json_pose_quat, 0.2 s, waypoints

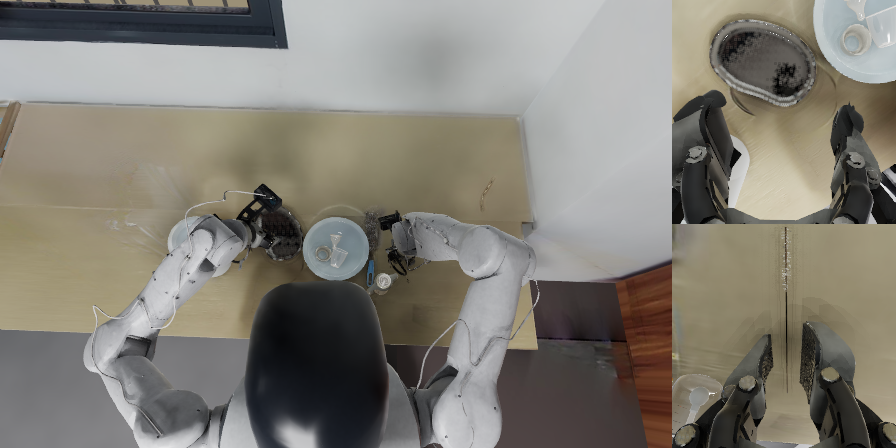R 405 -263 12, 0 0 -100, 21 -98 0, 20. L 463 123 224, 38 -34 -86, -71 -70 -4, 74. Camera 79 -35 1273, 34 -2 -94, -8 -100 0
{"right": {"position": [0.405, -0.263, 0.012], "rotation": [0.002, -0.995, -0.104, 0.002], "gripper": 0.020}, "left": {"position": [0.463, 0.123, 0.224], "rotation": [0.083, 0.888, -0.375, 0.251], "gripper": 0.074}}

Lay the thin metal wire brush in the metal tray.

{"right": {"rotation": [0.002, -0.995, -0.103, 0.002], "gripper": 0.019}, "left": {"position": [0.472, 0.172, 0.261], "rotation": [0.096, 0.899, -0.308, 0.295], "gripper": 0.079}}
